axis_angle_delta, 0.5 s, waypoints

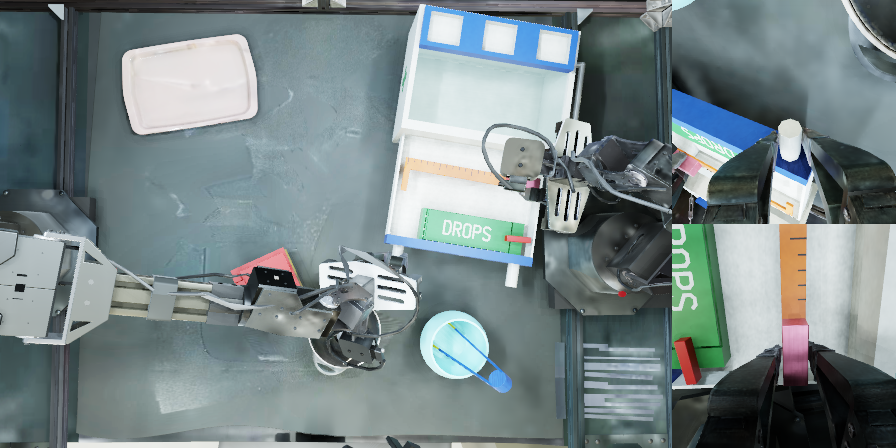R 107 -310 106, 5 25 -97, 99 -17 0, 18. L -10 -116 79, 27 -52 -81, 14 85 -50, 13. Camera 1 -1 861, 6 -3 -100, 0 -100 3

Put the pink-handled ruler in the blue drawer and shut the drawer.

right position: -0.3 -0.2 -2.2; rotation: -0.60 0.43 0.67 1.2; gripper: 0.0
left position: 0.0 0.0 0.0; rotation: 0.43 0.05 -0.90 0.5; gripper: 0.0
